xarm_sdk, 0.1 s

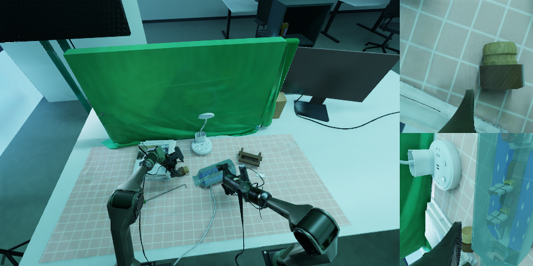R 366 -99 110, 68 30 -66, -62 -23 -75, 99. L 446 134 72, 13 -36 -92, -94 -35 1, 74. Camera -42 31 916, 66 -4 -75, -8 -100 -2
right.set_servo_cartesian([365.6, -98.7, 109.6, -131.5, 1.6, -67.5])
right.set_gripper_position(841)
left.set_servo_cartesian([446.2, 133.7, 72.2, 179.5, -22.7, -69.4])
left.set_gripper_position(631)

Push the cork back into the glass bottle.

right.set_servo_cartesian([364.3, -101.1, 101.5, -131.6, 1.4, -71.3])
right.set_gripper_position(849)
left.set_servo_cartesian([447.2, 131.7, 72.3, 179.7, -23.2, -69.2])
left.set_gripper_position(626)
